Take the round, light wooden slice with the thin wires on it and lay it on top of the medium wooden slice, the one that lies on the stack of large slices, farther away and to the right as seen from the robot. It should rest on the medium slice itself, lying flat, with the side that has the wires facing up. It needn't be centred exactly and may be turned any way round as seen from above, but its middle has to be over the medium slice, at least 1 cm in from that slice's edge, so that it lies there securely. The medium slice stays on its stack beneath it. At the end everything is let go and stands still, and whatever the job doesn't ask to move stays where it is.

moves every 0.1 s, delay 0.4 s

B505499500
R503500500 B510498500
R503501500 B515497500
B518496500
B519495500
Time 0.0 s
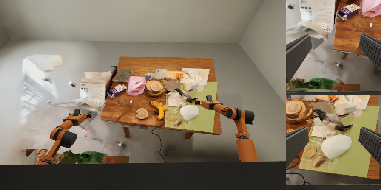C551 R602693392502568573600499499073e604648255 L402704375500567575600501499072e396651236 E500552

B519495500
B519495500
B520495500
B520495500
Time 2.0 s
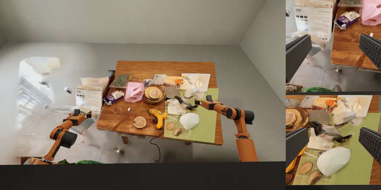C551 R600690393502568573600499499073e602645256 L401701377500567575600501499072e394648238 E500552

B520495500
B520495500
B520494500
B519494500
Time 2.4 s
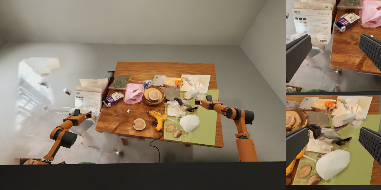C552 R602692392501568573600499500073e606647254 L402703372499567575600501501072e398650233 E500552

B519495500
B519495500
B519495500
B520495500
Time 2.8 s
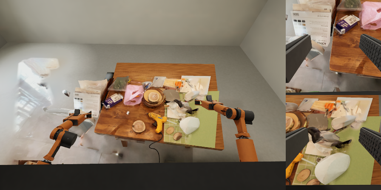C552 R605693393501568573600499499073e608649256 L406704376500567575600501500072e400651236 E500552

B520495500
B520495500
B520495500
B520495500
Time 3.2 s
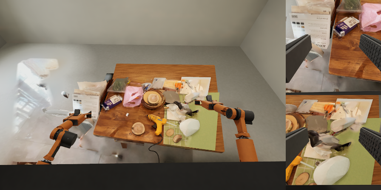C551 R604693391501568573600499499073e606649254 L404704374500567575600501499072e398651235 E500552

B519495500
B519495500
B519495500
B519495500
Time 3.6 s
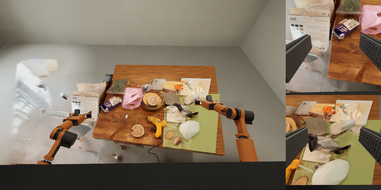C552 R601692390501568573600499500073e605648253 L401703370499567575600501501072e398650231 E500552

B520495500
B520495500
B520495500
B520495500
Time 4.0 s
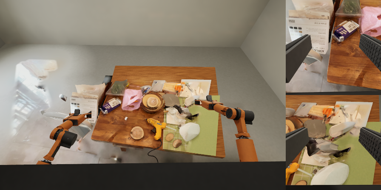C551 R596688392501568573600499499073e599644255 L397699375500567575600501500072e391646235 E500552

B519495500
B519495500
B519495500
B519495500
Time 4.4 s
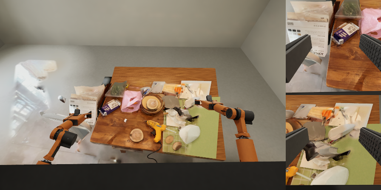C551 R602689396502568573600499499073e604645259 L402700380500567575600501499072e396647240 E500552

B520495500
B520495500
B520495500
B520495500
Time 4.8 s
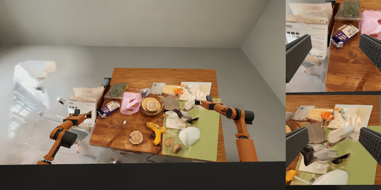C552 R600692390501568573600499500073e604647253 L400703371499567575600501501072e396650232 E500552

B519495500
B519494500
B519494500
B520495500
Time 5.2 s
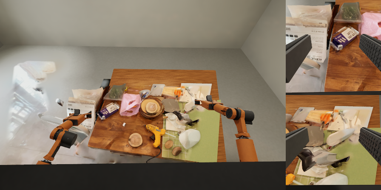C551 R603690392501568573600499500073e606645255 L403701374500567575600501500072e398648235 E500552

B520495500
B520495500
B520495500
B519495500
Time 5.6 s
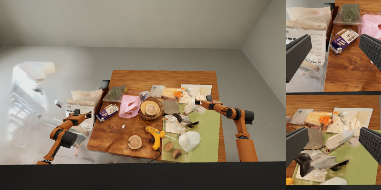C552 R603693390501568573600499500073e607649252 L404704372500567575600501500072e399651232 E500552

B519495500
B519495500
B519495500
B520495500
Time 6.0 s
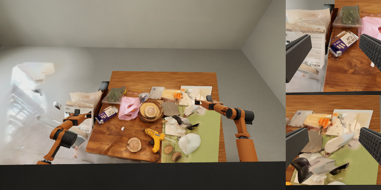C552 R603694389501568573600499500073e606650252 L403705372500567575600501500072e398652232 E500552

B520495500
B520495500
B520495500
B519495500
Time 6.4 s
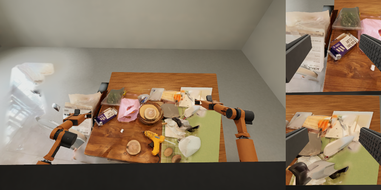C551 R602691392501568573600499499073e605646255 L402702375500567575600501500072e397649235 E500552

B519495500
B519495500
B519495500
B520495500
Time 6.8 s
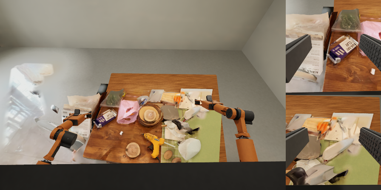C552 R600694390501568573600499500073e603650252 L401705372500567575600501500072e396652232 E500552

B520495500
B520495500
B520495500
B520495500
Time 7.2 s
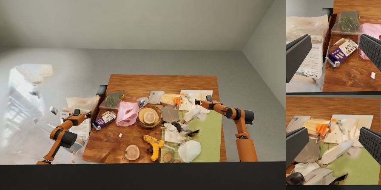C552 R604694391501568573600499500073e608649254 L405704372499567575600501500072e400652233 E500552

B519495500
B519494500
B519494500
B519495500
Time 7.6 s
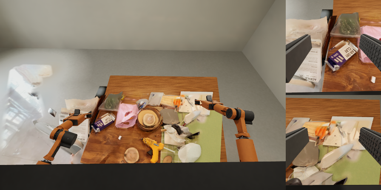C551 R599691393501568573600499500073e603646256 L400702375499567575600500500072e395649235 E500552

B520495500
B520495500
B520495500
B520495500
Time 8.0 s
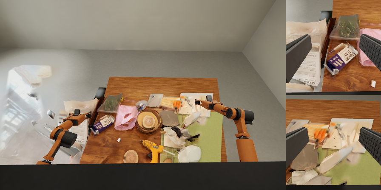C551 R598694393502568573600499499073e600650256 L398705377500567575600500499072e392652237 E500552

B520495500
B519495499
B519495500
B519495500
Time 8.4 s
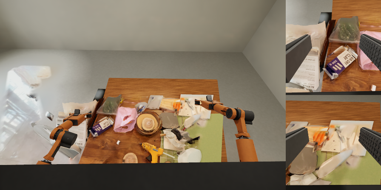C552 R602692390501568573600499500073e605647252 L403702372500567575600500500072e397650233 E500552

B519495500
B520495500
B520495500
B520495500
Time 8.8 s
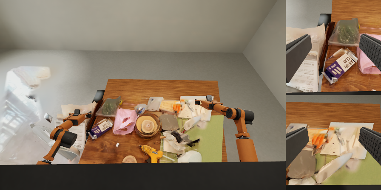C552 R603692394501568573600499500073e607648257 L404703376500567575600500500072e399650237 E500552

B520495500
B519495500
B519495500
B519495500
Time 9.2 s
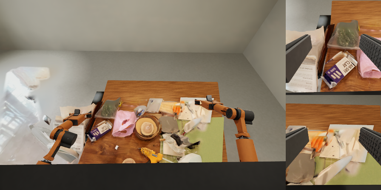C551 R599691392501568573600499500073e602646255 L399702374500567575600500500072e394649235 E500552

B519495500
B515496500
B510497500
B506498500
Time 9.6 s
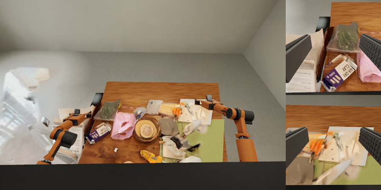C551 R601688398501568573600499500073e604643261 L401699380499567575600500500072e397646240 E500552

hold
hold
hold
hold
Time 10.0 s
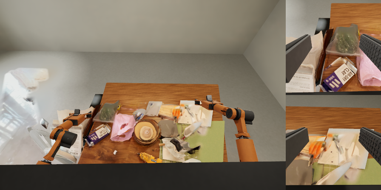C552 R602689391500568573600499501073e607645254 L402700371499567575600500501072e399647231 E500552

R495500496500498500488 L502500496499501501489
R491500492499497499488 L504501492499503501489
R490500491499497499491 L505500492499504501491
R493500494 L504501494
R493501493499498499500 L503500494499502501500
R490501491498497499500 L504500492499503501500
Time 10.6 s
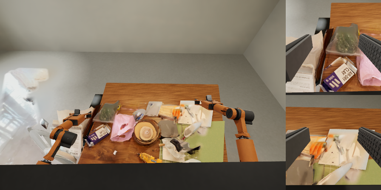C552 R600688390499568573600499502065e607645253 L403700370499567574600501500066e399647231 E500552

R490500491499496499500 L505501492499503501500
R490500491499496499500 L505501492499503501500
R489501490499497499500 L505501492499504501500
R489501491499497499500 L505501491499504501500
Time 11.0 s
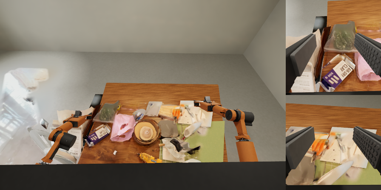C552 R597688387498569572600497506058e607645251 L405700367502568573600502496060e397647229 E500552

R490501491498496499500 L505500491499503501500
R492500492499497499500 L504500493499503501500
R491501492499497499500 L504501493499503501500
R490502491499497499500 L504501492499503501500
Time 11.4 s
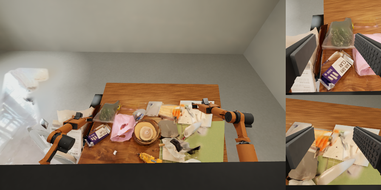C552 R593688383495570571599496511058e607645249 L407700364504569572600503491060e394646227 E500552

R490501491499497499500 L505501491499503501500
R489501490499496499500 L505501492499503502500
R490501491499496499500 L505501492499504502500
R490502490498497499500 L505501492499504501500e489497498
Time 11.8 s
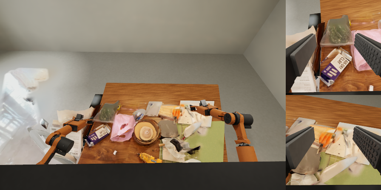C552 R589689379493572569599495516058e607646247 L409700360507570571599504486060e391646225 E500552

R489501491499497499500 L505501491499503501500
R490501491499497499500 L504501491499503501500
R490501491499497499500 L504501491498503501500
R490501491499496499500 L505501492498504501500
